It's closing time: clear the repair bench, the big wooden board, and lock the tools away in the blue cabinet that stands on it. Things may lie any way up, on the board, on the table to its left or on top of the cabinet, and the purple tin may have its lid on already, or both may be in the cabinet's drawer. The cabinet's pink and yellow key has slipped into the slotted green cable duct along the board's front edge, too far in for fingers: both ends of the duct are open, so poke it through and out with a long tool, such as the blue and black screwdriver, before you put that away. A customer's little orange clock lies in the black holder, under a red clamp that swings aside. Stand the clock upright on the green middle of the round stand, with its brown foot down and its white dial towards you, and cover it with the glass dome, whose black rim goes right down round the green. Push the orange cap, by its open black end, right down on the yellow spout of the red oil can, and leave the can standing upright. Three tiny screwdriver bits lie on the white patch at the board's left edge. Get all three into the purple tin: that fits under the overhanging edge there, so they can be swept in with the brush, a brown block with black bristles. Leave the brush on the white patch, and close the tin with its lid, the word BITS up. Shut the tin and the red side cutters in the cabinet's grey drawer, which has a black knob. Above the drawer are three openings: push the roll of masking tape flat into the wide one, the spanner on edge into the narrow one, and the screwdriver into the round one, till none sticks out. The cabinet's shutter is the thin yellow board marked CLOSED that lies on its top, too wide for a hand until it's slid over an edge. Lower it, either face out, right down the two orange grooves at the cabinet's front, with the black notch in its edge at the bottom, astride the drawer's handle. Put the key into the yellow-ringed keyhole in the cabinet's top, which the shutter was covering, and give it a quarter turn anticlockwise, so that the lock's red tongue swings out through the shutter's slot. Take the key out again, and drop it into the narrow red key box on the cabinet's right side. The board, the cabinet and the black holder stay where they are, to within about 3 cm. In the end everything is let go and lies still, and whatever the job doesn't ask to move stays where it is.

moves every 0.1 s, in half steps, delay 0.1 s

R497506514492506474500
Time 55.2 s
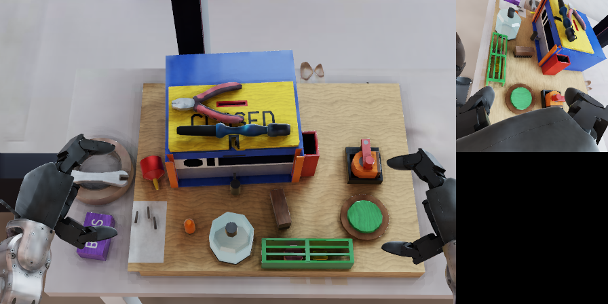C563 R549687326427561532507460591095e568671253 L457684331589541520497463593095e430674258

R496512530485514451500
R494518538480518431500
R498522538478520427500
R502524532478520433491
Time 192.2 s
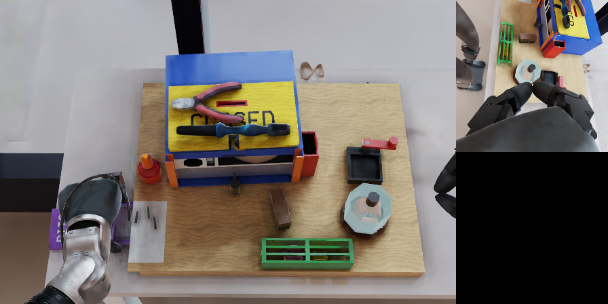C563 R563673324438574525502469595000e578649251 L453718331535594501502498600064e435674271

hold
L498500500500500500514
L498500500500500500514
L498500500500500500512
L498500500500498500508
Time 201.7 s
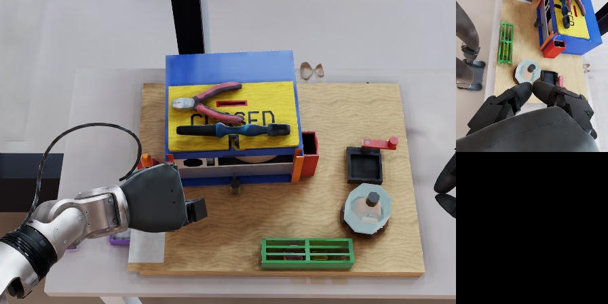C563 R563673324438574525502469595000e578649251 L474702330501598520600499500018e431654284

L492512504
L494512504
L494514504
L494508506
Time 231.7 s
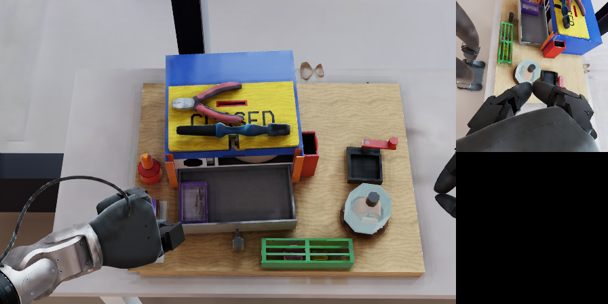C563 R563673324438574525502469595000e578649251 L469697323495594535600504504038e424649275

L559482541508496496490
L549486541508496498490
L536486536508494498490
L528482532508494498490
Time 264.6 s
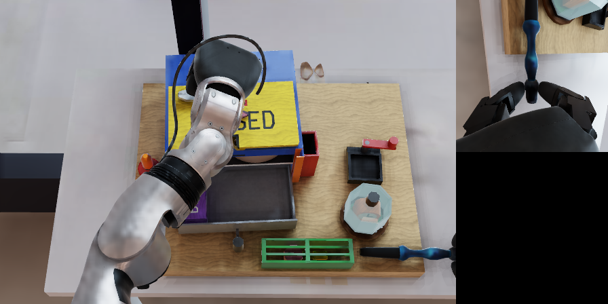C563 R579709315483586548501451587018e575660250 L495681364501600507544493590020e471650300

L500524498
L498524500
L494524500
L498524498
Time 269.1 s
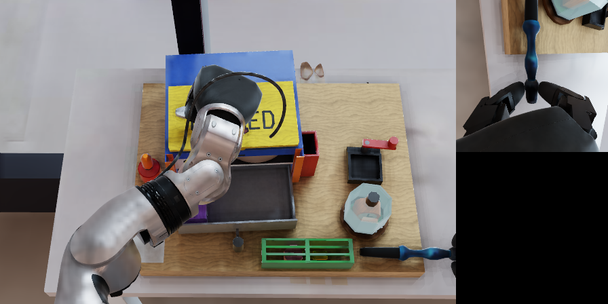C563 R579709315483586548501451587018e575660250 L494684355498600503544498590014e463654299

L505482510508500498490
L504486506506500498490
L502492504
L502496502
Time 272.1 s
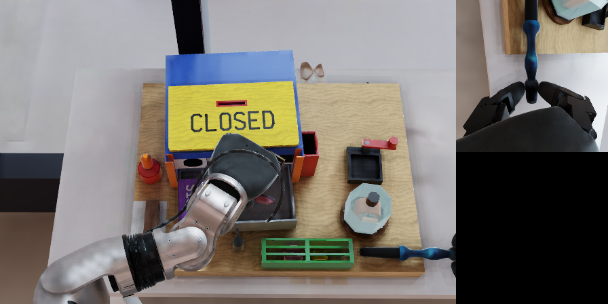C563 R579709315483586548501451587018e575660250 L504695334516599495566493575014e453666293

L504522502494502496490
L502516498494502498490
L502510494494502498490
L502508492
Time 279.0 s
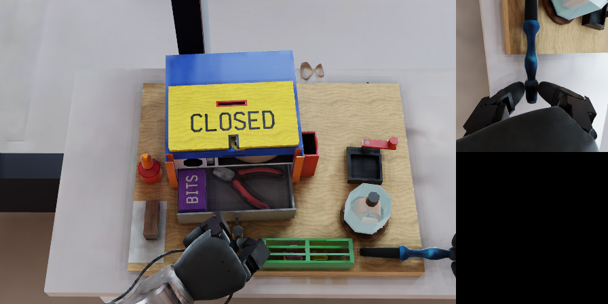C563 R579709315483586548501451587018e575660250 L499709321533576556591459502000e441674279

L492498563498494498500
L493498558498494498500
L495496546498496498500
L492496541
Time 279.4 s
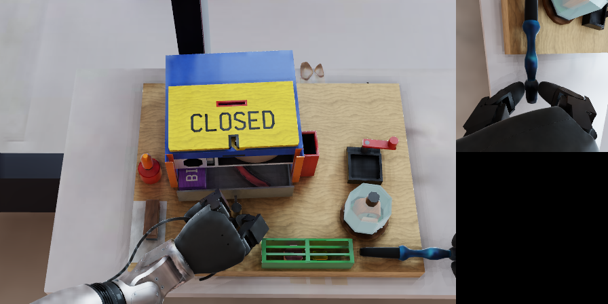C563 R579709315483586548501451587018e575660250 L499709330532576556591460502000e444673282

L494494536
L494494534500494496500
L494494532500494498500
L495494524
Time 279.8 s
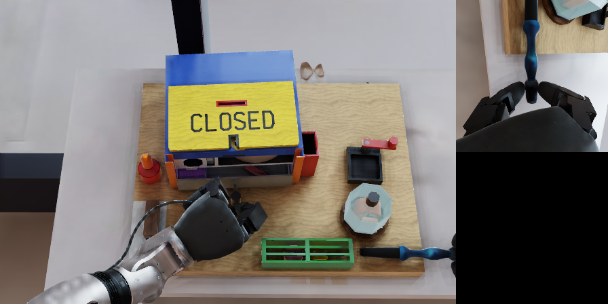C563 R579709315483586548501451587018e575660250 L498709334533577555591459502000e446673284

L496492526
L496492526
L496490530
L495490524
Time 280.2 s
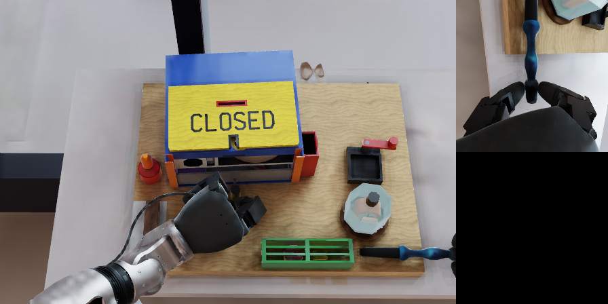C563 R579709315483586548501451587018e575660250 L498710336532577555592460503000e448672285

L497490518
L497490514
L499490514
L499490512
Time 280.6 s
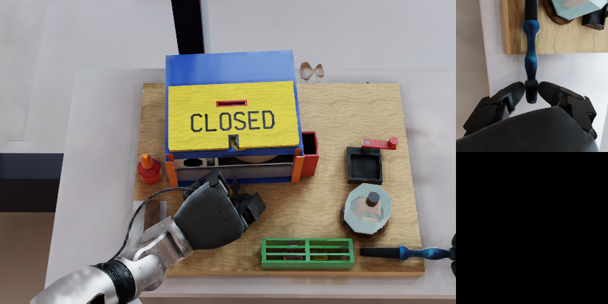C563 R579709315483586548501451587018e575660250 L498710337532577555592460503000e448672286

L499490512
L499490510
L498492508
L498496506
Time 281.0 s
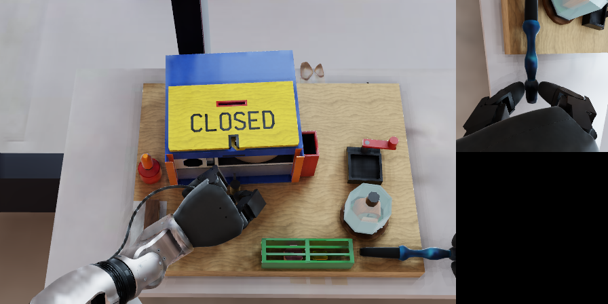C563 R579709315483586548501451587018e575660250 L498709338532577556591459504000e448672286

L498498504
L498498504
hold
hold
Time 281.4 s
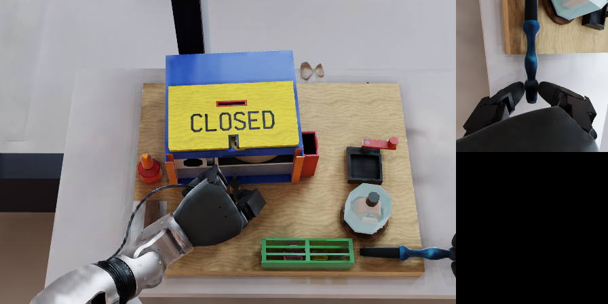C563 R579709315483586548501451587018e575660250 L498709338532577556591459504000e448672286

R492500500516496497490 L504482504
R484500501532492496490 L508468506
R474504498530492494490 L508446506502502500500
R468502496520494495490 L508434506504504498500
R460502496508496496490 L479426483512524499500
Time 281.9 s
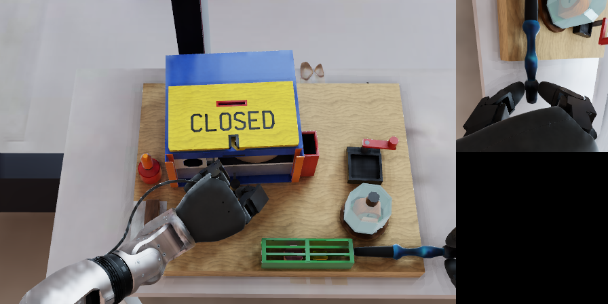C563 R576709316483578560499439579018e573663249 L499704339531577555592460504000e445669287

R452502499 L448430461518540501500
R452502499 L438442438518556505514
R450504497 L442446433518560505507
R448504497 L456458438514554505520
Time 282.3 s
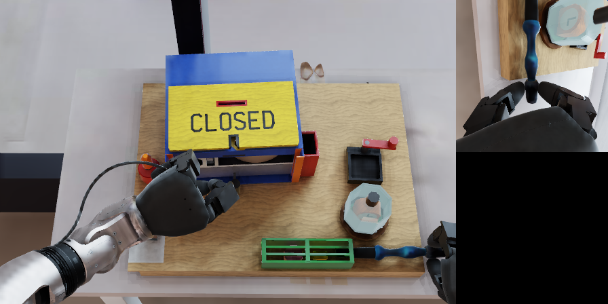C563 R569708316483577562497437578018e573665248 L488691335542571556590462482001e434660285

R448504497 L461470446510544505519
R448504497 L459472450510540505528
R450502497 L451468453510542505523
R448502497 L437460446514548507518
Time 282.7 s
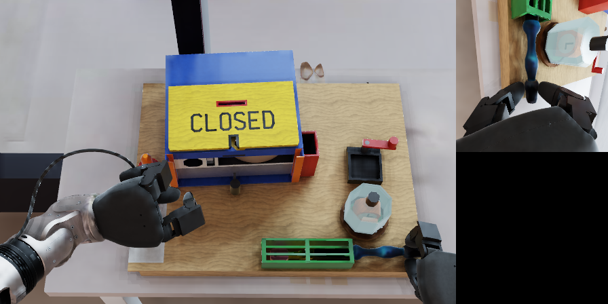C563 R561709316484577562497437578018e571667248 L480683327555567551583466455016e428651281

R448502497 L428454438515546513512
R462502496 L449474455509530512509
R478502497 L481488477504514506507e488534471
R488500499 L498500492500506500506e497540486
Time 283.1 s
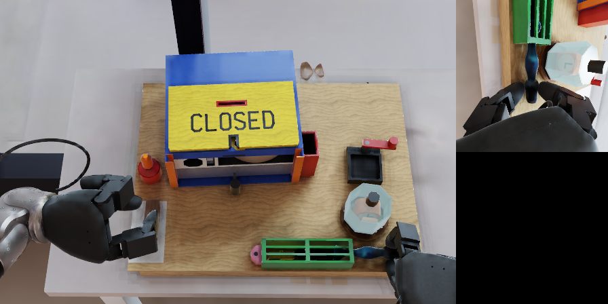C563 R555709316484577562497437578018e569669248 L471677319563566542571473435026e424647275

R488502499 L492494502502502502506
R488502499 L492488506504500504506
R488502499 L494502498500500502505
R492500498 L496508496496500502505
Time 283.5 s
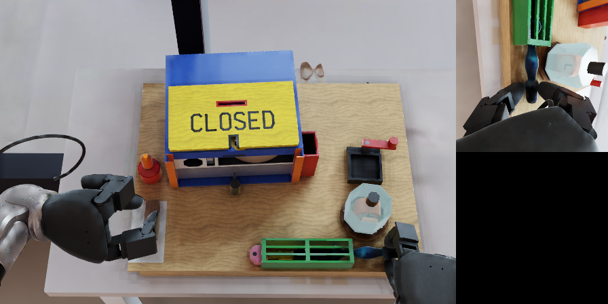C563 R555709316484577562497437578018e569670248 L470675319563565543571475434027e424650274

R494500498 L496506498498500502505
L498502500498500502505
L498500500500500500505
L500502498500500500505
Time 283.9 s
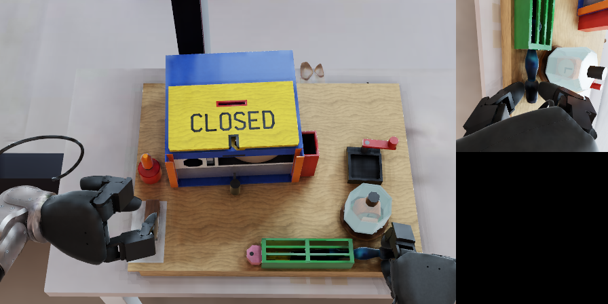C563 R553709316483577561496437578018e569670248 L470676319562566542571475434027e424651274

L500502500500500500505
L502500500500500500505
L500500500500500500505
L500500500500500500505
L500500500500500500505
R490500499 L500500500500500500505
R480500499 L500500500500500500505
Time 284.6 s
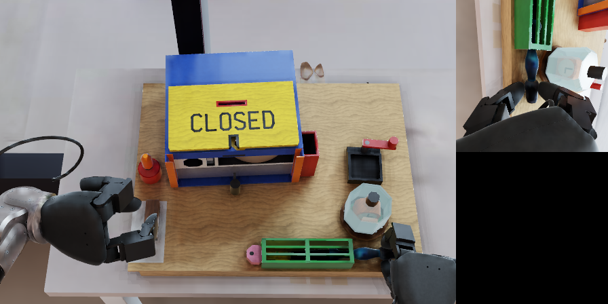C563 R553709316483577561496437578018e569670248 L470676319562566542571475434027e424651274

R482500499 L500500500500500500505
R484500499 L500500500500500500505
R484500501500500500490 L500500500500500500505
R480500501 L500500500500500500505
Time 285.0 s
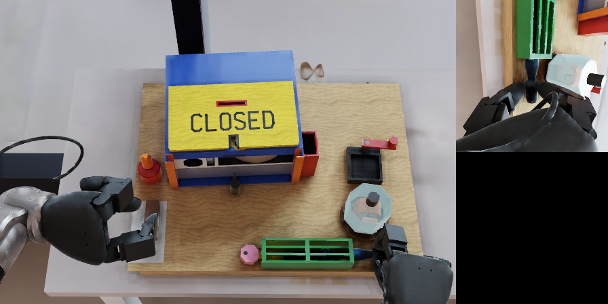C563 R550709315483577561497437578018e568671248 L470676319562566542571475434027e424651274

R482500501 L500500500500500500505
R482498501 L500500500500500500505
R482498501 L500500500500500500505
R484498501
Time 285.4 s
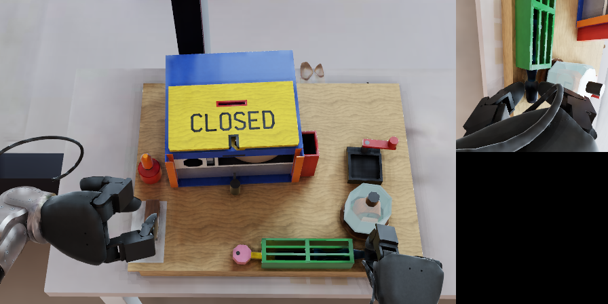C563 R548709315483577561497437578018e567672248 L470676319562566542571475434027e424651274

R490500501
R494500502
R496500502
hold
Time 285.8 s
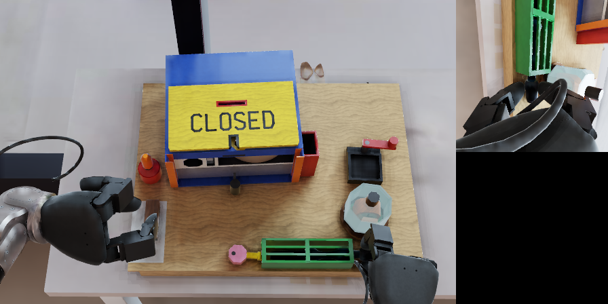C563 R546709315483577561497437578018e567673248 L470676319562566542571475434027e424651274

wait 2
R526500500
R554500499
R572500500
R578500501
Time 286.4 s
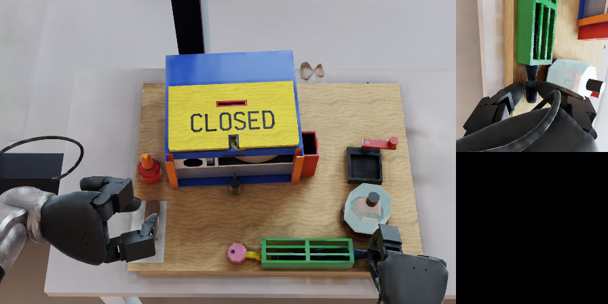C563 R551709315483577561495438578018e568671248 L470676319562566542571475434027e424651274

R578498501500504504490
R580498501500506504490
R582498501502506504490
R584498501
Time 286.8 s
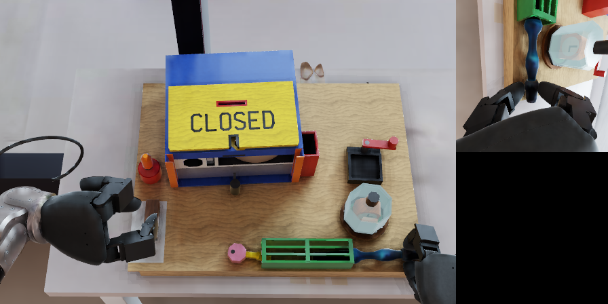C563 R563709315483577561495437578018e571667247 L470676319562566542571475434027e424651274

R588496501
R588496501
R562494500
R536494500
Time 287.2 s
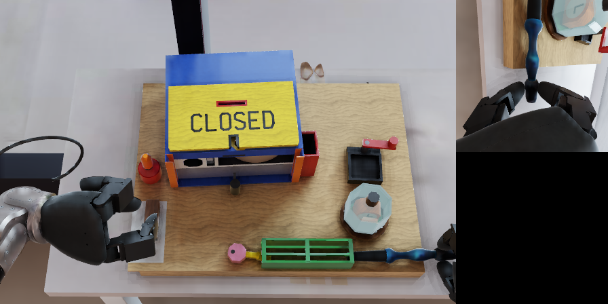C563 R575710315482577561495437578018e573664249 L470676319562566542571475434027e424651274

R522466493 L508498496500502504500
R521440489 L516498493502504508500
R502422498502494504490 L521496489503506510500
R483414517506484508490 L519496489503506510500
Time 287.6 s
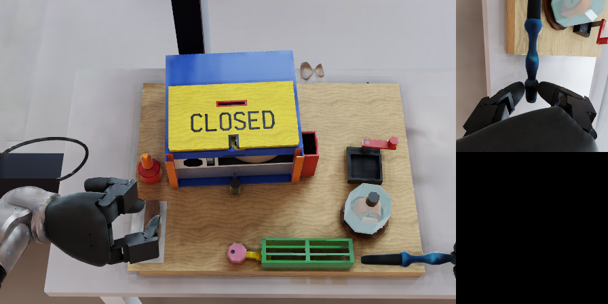C563 R578705313483578560495439579018e575660247 L471676318561567542571477433027e424651274

R487434519506486508490 L514496491502506508500
R471452522504484508490 L512498493502504508500
R458456529506482506490 L512498493502504508500
R454458531506482506490 L514498491502504508500
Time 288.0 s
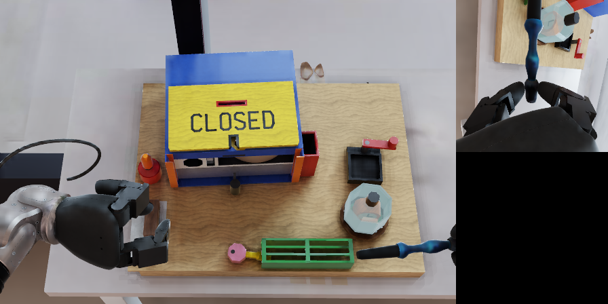C563 R573695316473577559488437577018e577654247 L474675317559570541570481431027e424650274

R450460531506480504490 L514498491503504510500
R444460531508480502490 L514498491503506510500
R448464527508482500490 L514500491500506508500
R443468523506482498490 L514500491500504508500
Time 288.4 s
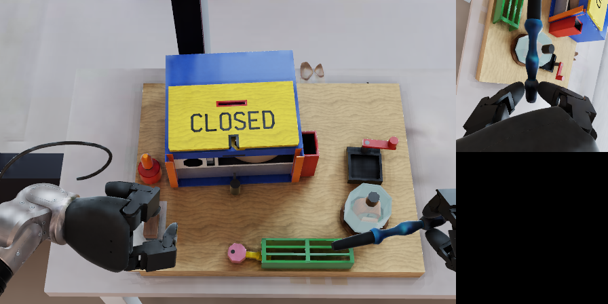C563 R561688322463573557478433571018e577654250 L477675316556572541569486429027e424649275

R439470524506482498490 L515500491500504508500
R441470524508484500490 L515498491502506508500
R441472522508484498490 L515500491502506508505
R437470522508482498490 L515500489501506510505
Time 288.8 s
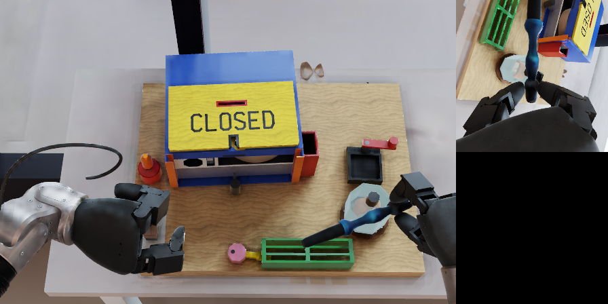C563 R552685325458572555471432567018e577655253 L479674315554574540568490427027e424648275

R441472520508484498490 L515500491500504508505
R439474518508484498490 L515500491500504508505
R435474518508484496490 L517500491500506508505
R439476516510486495490 L517498489500506508505
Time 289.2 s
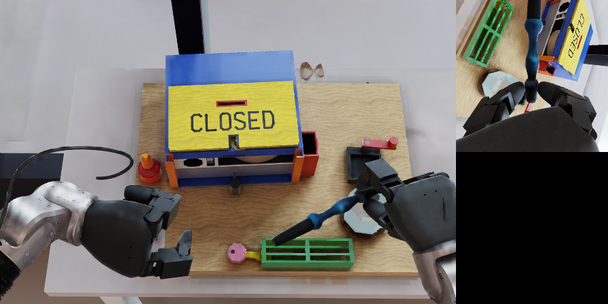C563 R540681328452571553462430560018e575658257 L481674313551576540567494426027e424647276

R437478516510486495490 L515500489500506508505
R437482514510488495490 L515500489500506508505
R439482516508488498490 L515500491500504506505
R465488510506494498490 L512500493500504504505
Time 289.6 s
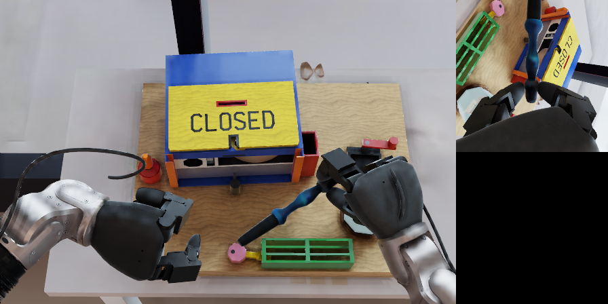C563 R527678330449569551455428553018e572662263 L483674312549578539565498424027e425647277

R471490510504494498490 L510500493500504502505
R473492510506496498490 L510498495500504502505
R471490512506496500490 L510500493500502504505
R479494511504498500490 L508500496500502504505
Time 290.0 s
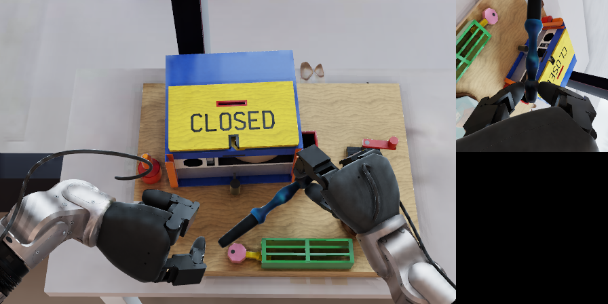C563 R521677331447569550451427549018e570664267 L485674312547579539564500423027e425647278

R483494511504498498490 L508500494500502502505
R485494509 L508498496498502500505
R486492509504498500490 L508498496498502500505
R488492509 L506498496498502500505
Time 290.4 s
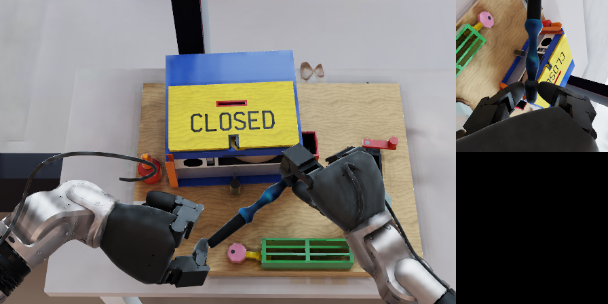C563 R517678332447569550449428547018e568665269 L485674311546580540563502423027e426647279

R487492511 L506498496498502500505
R490492509504500500490 L508498496498502500505
R496490508 L506498496498502498505
R502490506 L504500496498502498505
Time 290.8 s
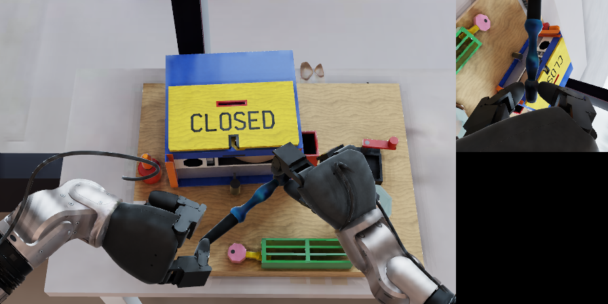C563 R514678333447569549449427546018e567666270 L486674311545580539563503422028e426646279

R502490506 L502500496500502498505
R502490506 L502500498500502498505
R502490506 L502500498500500500505
R502492506 L500500500500500500505
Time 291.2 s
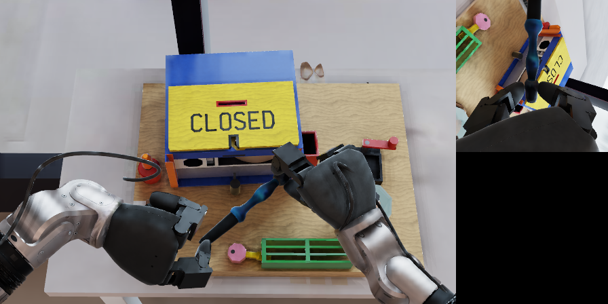C563 R514678333447569550448427545018e566666270 L486673311546580539562502422028e426647279

R502492506 L500500500500500500505
R502494504 L500500500500500500505
L500500500500500500505
L500500500500500500505
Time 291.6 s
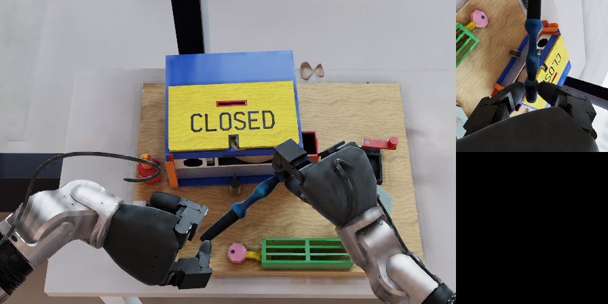C563 R515677334447568551449427545018e566666270 L486674311546580539562502422028e426647279

L500500500500500500505
L500500500500500500505
L508510508496498504505
L517520513494496506505
L519524515494494508505
L509518510496494506505
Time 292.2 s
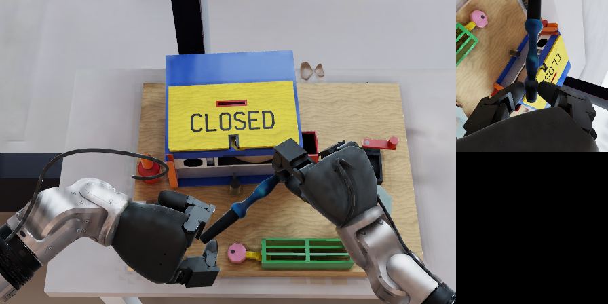C563 R515677334447568551449427545017e566666270 L489675311545581537562501422028e427648281

L507514510498498504505
L507514510498498502505
L507514510500498504505
L505516510502498504505
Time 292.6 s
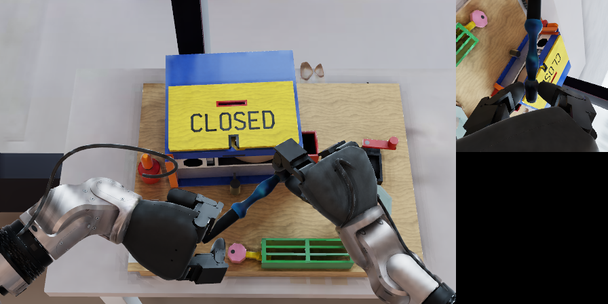C563 R515677334447568551449427545017e566666270 L490678313543583536564500423028e429650283

L505516510502500504505
L507516510502500502505
L504512508502500502505
L502506506502500500505
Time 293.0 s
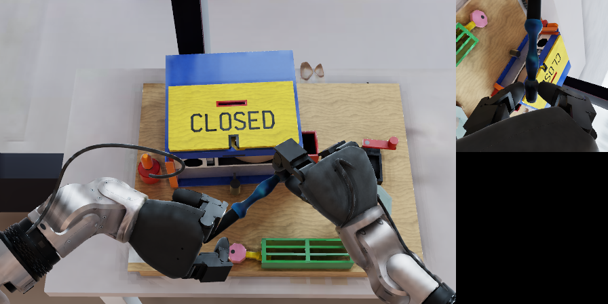C563 R515677334447568551449427545017e566666270 L491680314542583536564501423028e430651284

L498504504502500502505
L500502502502500502471
L500502502502500502470
L500502502502500500480
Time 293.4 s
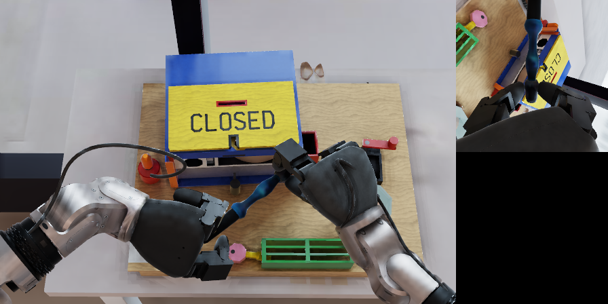C563 R515677334447568551449427545017e566666270 L492681314542583536564501423018e431651285

L500502502502502500491
L500500500502502500491
L500500500500500500491
hold
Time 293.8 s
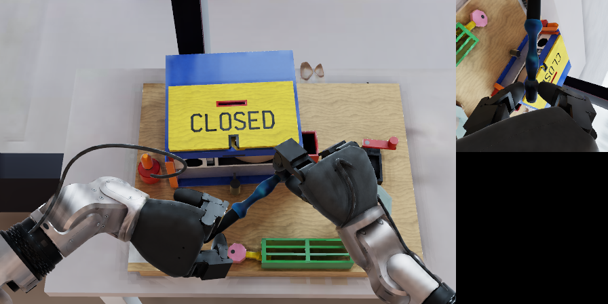C563 R515677334447568551449427545017e566666270 L492681314542583536564501423013e431651285

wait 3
R498500500500500500522
R500500500500500500522
R511486487500500500517
R523472477500500500512
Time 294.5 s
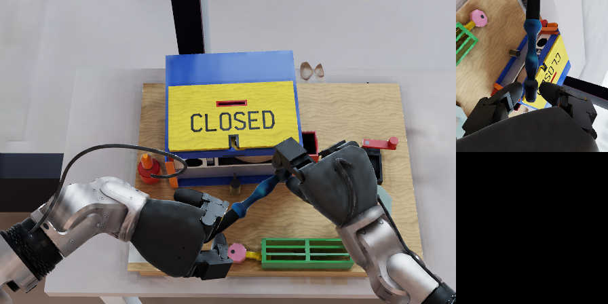C563 R515676334447568551449427545024e567665270 L492681314541583537564502423013e431651285

R530458468500500502509
R530454466500500502507
R517470477498498502506
R505486488500498502505
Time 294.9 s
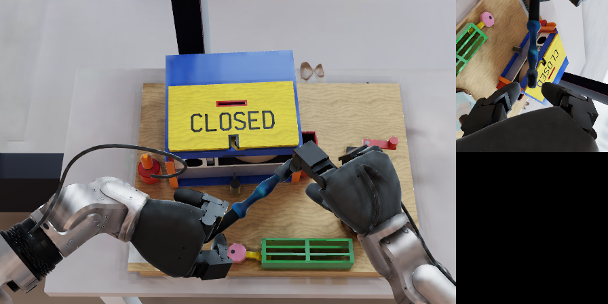C563 R521670329448568551449427545029e571661266 L492681314541583537564502423013e431651285

R500498496498500502505
R502502498498500500505
R502502500498500500505
R502504500498500498505
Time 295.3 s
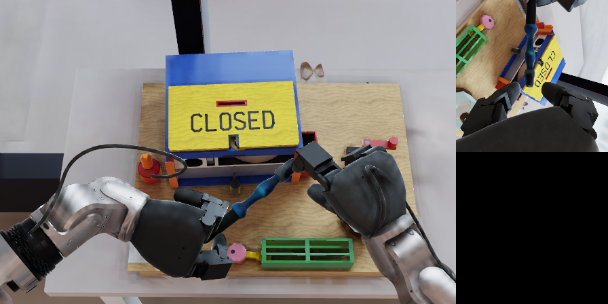C563 R520668328446567551449426544029e572660265 L492681314541583537564502423013e431651285

R504504500500502498505
R502504500500502500505
R502502500500500500505
R500500500500500500505
